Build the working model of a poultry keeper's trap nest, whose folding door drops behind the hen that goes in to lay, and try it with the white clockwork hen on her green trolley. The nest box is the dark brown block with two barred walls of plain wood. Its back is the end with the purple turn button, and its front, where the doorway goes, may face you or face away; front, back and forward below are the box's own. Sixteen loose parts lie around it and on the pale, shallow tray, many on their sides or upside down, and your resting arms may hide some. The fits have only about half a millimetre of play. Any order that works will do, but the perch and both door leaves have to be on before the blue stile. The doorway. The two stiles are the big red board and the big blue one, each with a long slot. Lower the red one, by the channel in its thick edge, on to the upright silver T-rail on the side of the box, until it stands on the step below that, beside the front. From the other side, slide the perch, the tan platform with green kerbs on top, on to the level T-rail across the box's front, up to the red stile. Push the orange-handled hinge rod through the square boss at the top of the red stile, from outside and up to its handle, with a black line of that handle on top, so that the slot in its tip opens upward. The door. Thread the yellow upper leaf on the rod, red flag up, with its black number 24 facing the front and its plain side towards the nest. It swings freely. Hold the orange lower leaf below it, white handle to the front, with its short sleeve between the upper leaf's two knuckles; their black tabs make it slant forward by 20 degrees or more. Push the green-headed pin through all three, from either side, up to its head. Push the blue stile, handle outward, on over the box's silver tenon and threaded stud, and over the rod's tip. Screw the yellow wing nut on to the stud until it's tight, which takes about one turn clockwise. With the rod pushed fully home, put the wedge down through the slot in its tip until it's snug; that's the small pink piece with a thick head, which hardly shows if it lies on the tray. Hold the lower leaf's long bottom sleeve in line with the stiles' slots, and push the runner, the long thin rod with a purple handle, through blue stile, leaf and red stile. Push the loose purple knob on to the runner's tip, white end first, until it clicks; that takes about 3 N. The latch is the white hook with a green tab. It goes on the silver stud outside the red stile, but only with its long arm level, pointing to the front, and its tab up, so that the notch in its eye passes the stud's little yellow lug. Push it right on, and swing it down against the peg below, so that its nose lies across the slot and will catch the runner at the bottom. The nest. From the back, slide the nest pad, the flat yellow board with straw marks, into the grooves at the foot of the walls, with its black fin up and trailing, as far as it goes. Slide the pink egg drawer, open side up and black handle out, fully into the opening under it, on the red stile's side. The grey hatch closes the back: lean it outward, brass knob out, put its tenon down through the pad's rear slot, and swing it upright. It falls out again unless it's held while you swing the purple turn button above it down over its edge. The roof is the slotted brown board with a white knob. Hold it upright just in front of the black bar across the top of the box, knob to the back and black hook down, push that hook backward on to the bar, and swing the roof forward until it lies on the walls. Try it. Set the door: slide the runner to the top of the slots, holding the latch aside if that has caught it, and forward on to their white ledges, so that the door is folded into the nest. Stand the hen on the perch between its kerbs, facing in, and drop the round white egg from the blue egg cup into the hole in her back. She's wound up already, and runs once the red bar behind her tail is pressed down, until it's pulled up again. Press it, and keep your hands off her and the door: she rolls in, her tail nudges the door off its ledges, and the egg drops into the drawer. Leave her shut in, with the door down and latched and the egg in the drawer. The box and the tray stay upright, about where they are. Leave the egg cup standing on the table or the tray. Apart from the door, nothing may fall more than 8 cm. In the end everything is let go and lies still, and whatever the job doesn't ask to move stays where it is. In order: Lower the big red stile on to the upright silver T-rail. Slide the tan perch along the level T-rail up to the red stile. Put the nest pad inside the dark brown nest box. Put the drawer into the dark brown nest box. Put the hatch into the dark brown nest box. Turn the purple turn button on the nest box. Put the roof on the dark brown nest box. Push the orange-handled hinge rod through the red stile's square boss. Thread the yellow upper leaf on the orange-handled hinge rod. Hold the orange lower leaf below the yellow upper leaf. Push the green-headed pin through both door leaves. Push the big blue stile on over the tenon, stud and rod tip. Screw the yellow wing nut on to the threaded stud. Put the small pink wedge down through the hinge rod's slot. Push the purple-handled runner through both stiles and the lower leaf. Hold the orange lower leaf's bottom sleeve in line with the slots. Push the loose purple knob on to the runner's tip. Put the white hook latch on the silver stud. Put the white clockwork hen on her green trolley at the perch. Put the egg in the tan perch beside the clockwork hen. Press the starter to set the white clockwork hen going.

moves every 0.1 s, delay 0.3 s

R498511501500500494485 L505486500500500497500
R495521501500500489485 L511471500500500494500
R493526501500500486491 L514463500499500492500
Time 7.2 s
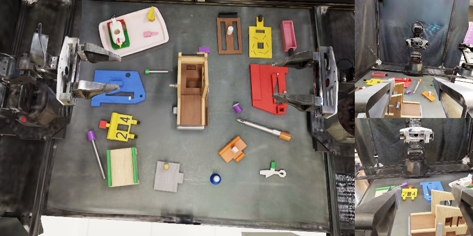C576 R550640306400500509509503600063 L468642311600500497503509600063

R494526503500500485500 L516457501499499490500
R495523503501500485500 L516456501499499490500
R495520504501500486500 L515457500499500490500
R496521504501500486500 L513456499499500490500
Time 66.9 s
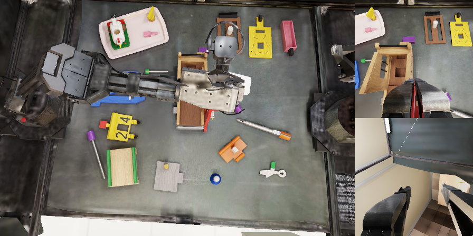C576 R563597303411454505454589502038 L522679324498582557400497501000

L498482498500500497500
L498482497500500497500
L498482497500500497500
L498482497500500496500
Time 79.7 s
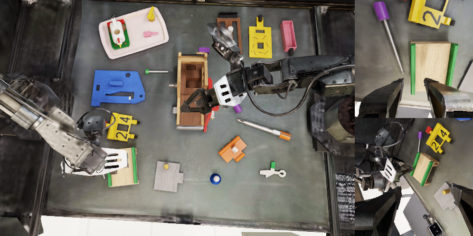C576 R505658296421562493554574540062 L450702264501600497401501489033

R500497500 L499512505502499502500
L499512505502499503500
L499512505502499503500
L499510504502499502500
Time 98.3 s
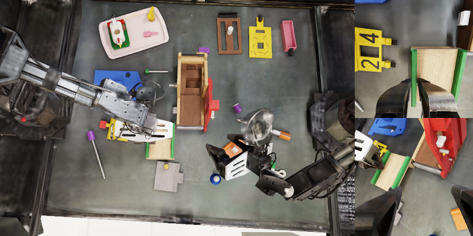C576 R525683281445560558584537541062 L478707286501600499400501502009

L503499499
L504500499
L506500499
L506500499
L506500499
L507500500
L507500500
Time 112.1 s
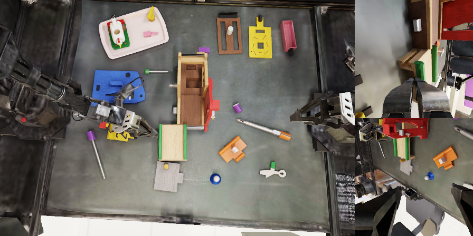C576 R568658289432573505573568505062 L485709289584551481450586513000

hold
hold
hold
L503500501
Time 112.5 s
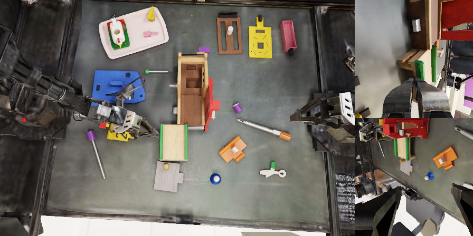C576 R568658289432573505573568505062 L485708289584551481451586512000

L506500501
L506499501
L507500502
L509500501
L508499501
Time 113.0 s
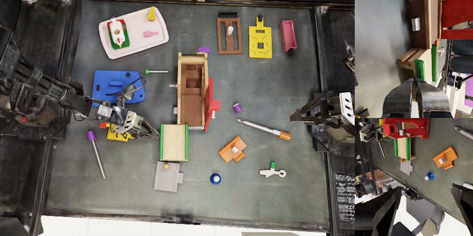C576 R568658289432573505573568505062 L486709289584551481451586513000

L508499501
L509499502499498500500
L507500502
L508500502
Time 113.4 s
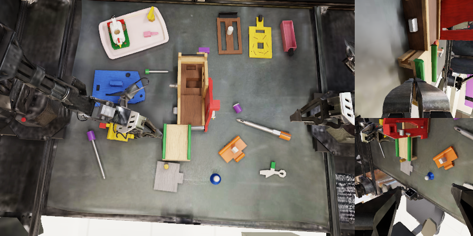C576 R568658288432573505573568505062 L488708289584551481451586513000

L509499502
L508499502
L508499502
L508500502
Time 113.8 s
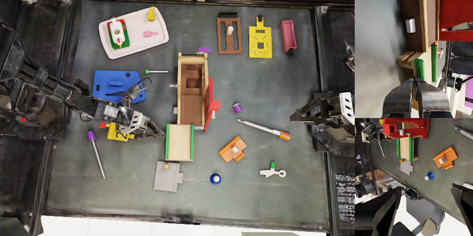C576 R568658288432573505573568505062 L490708289584551481451586513000

L507499502
L508499502
L509499502499498500500
L508499502
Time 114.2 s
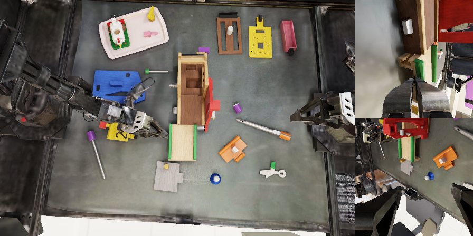C576 R568658288432573505573568505062 L492708289584551481451586513000

L508499502
L509499502
L508498502
L508499502
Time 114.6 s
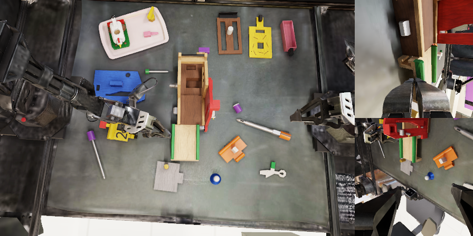C576 R568658288432573505573568505062 L494708289584551482450586513000

L510498501499498499500
L508498501
L505499502
L503499501
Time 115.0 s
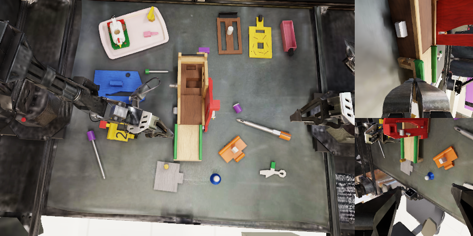C576 R568658288432573505573568505062 L497708289584551482450586512000

L503499501
L502498501
L503498501
L502498501
L503497501
L502498501
L503498501
L502498501
L503497501
L502498501
L503497501
L502498501
L502498501
L502498501
L502498501
L502498501
L502498501
L502498501
L502498501
L502498501
L502498501
L502498501
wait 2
R491503512505503499475 L497493500500500499500
R481505523510506498475 L492488501499500497500
R478505527511508498485 L489486501499500497500
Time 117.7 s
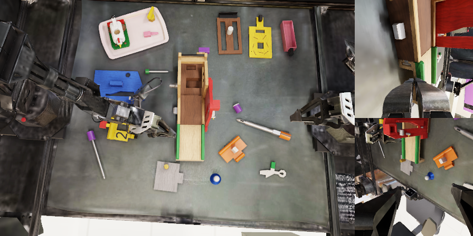C576 R568658288432573505573568505062 L498708289584551483451586511000

R478504530511508497500 L492478500499500495500
R478504533511507496500 L497469499498500493500
R478504535511508496500 L500465498498500492500
R481506537511508496500 L499463498498501492500
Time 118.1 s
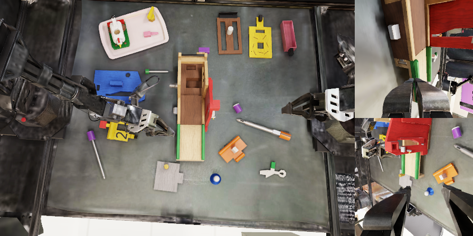C576 R562661296435574519576565508038 L497703290587547483454588510000

R483506536510507496500 L499462498499501492500
R484507539510507495500 L499460498498500492500
R489503526506504497500 L498475499499500495500
R492504527506504497500 L497474498499501495500
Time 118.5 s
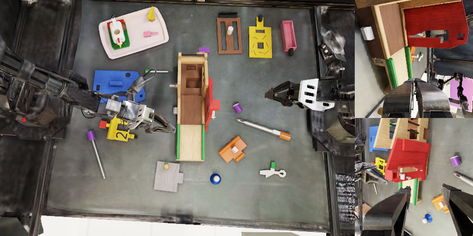C576 R555664308443574535581558509037 L498689290591536482464593508000

R492505531506504496500 L497468497499501493500
R492508539508506494500 L497461498498501491500
R494504528505504497500 L497474498499501494500
R496505526505503497500 L496473498499501494500
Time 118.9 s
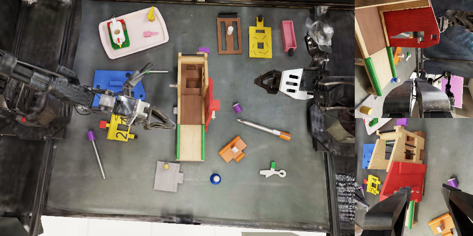C576 R551668319450574544585552510037 L498678290594529482472596506000

R497506531505504496500 L495468499499501493500
R498508539506505494500 L494460499498501491500
R499503528504504496500 L496472498499501494500
R500504527503503496500 L495472499498501494500
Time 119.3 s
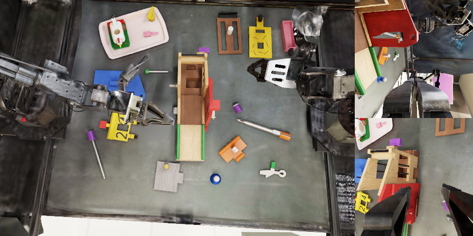C576 R550672329458574552589544509037 L497667290596520481481598505000

R502507531504503495500 L493466500498501493500
R504510539504505494500 L491459501498500491500
R503504527503504497500 L495472501498500493500
R504505526502503497500 L494472501498500493500
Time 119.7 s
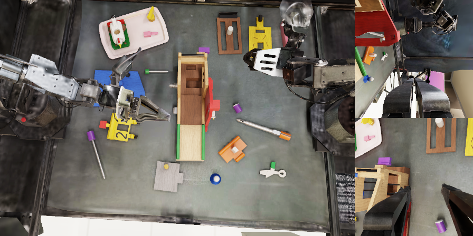C576 R550676340466575557593536508037 L494656290597511480489599504000

R506508529503503495500 L491467502498500492500
R510511536503504494500 L488459502498500491500
R507505525502503497500 L492473501499500494500
R507505525501502497500 L491473501499501494500
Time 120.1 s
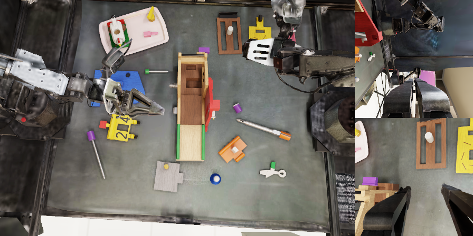C576 R551681350475575561596528505037 L491645291598502481499600502000

R510508528502503496500 L488470502499501493500
R514512535502504494500 L485463504498500491500
R510506524501503497500 L490474502499500493500
R511505523501503497500 L489476502499500494500
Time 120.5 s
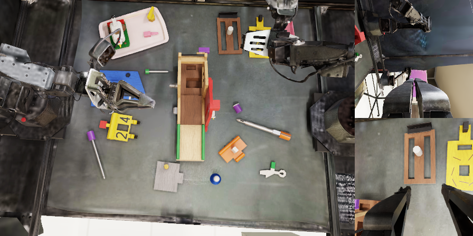C576 R554686359483576563598520503037 L486634292598493480507600500000

R514508525501503496500 L486472503498500493500
R519512531500503495500 L481464504498500491500
R513506523501503497500 L489476502499500494500
R513506521500503498500 L487477503499500494500
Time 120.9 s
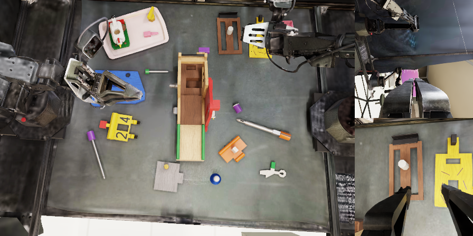C576 R559692368491577563599511501037 L481624293597483481517599498000

R514509521500502497500 L483474503499500493500
R520512528500503496500 L478468505498500491500
R519512526500503497500 L476468505498500491500
R514511523500502498500 L475470505498500491500
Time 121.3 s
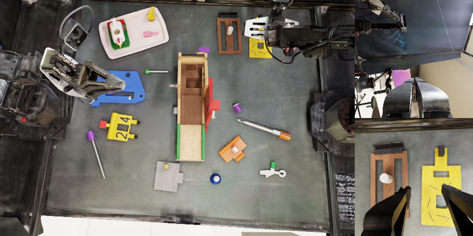C576 R564698376498578563600504499037 L474614295595474482526596496000

R510509520 L477473505499500492500
R507503514501502500500 L485481503500500495500
R502497508 L488485503500500496500
R500493504502502502500 L489487503499500496500
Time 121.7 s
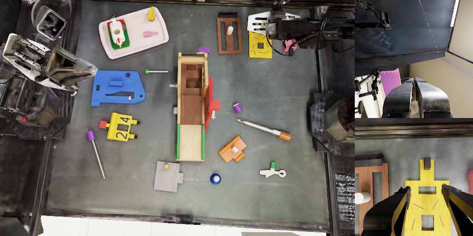C576 R570705384503579561600498497037 L464603297591462483538592494000

R499492503502501503500 L489488503499500496500
R499492503502501503500 L492490502
R500491502502502503500 L495493501500500499500
R500492502501502503500 L496494501500500499500
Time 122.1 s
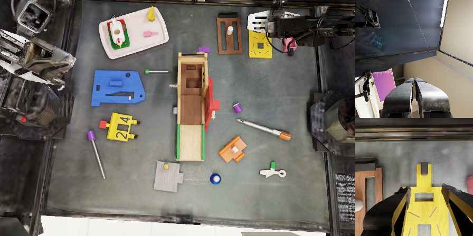C576 R570706385504579561600497497037 L458598298588456483544590494000

R501492502501502503500 L497495500500500499500
R500492502501502503500 L498495500500500499500
R500492502502502503500 L499495500500500499500
R501492501501502502500 L498495500
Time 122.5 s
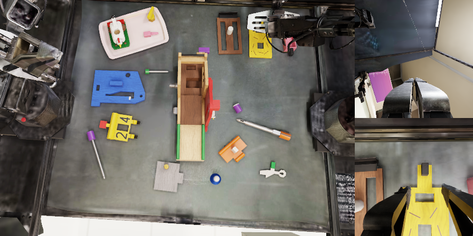C576 R570706385504579561600497497037 L455595299587453483546588493000

R500491502502501502500 L500497499
R500492502501502503500 L503499499
R500492502502501503500 L505501499
R500492502501502503500 L505500498
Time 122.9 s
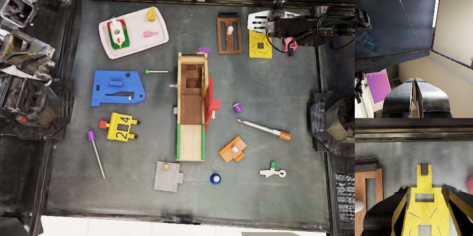C576 R570706385504579561600497497037 L453594299586452484548587493000

R501492502501502502500 L505500499
R501492502501502502500 L505500499
R500491502502502503500 L504500498
R501492502502502503500 L505501498
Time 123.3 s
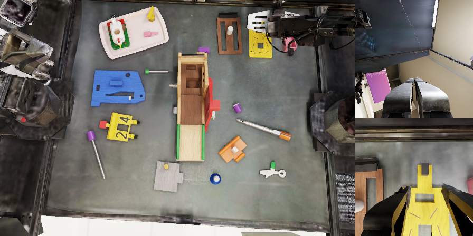C576 R570706385504579561600497497037 L452594299586451484548587493000

R500492502502502503500 L505501498
R501492502501502502500 L504500498
R501492501501502502500 L505501497
R500492501 L505501497
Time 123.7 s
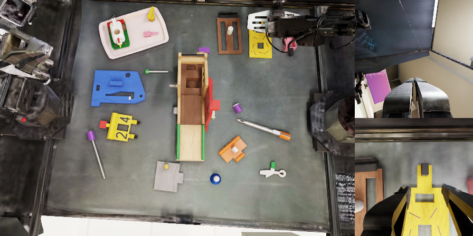C576 R570706386504579562600498497037 L452594300586451484548587493000

R500491502502501503500 L505501497
R499491502502501503500 L505501497
R500492502502502502500 L505501497
R501492501501502502500 L505501497
